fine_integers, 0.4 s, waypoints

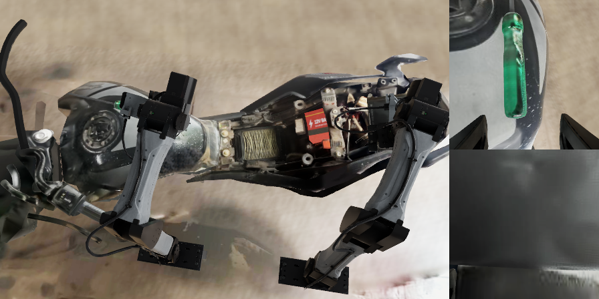R 375 -380 983, 15 -23 -96, 8 -97 24, 96. L 362 281 1060, 39 63 -68, 91 -15 38, 54. Camera 30 -32 1821, 30 12 -95, 14 -99 -8
37483,-38036,98270,28936,1446,2036,9605,36173,28052,105999,-19325,-19058,-11559,5440

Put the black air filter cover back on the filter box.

37483,-38041,98649,28945,1430,2156,9644,36295,29009,106231,-18960,-19045,-11474,5468
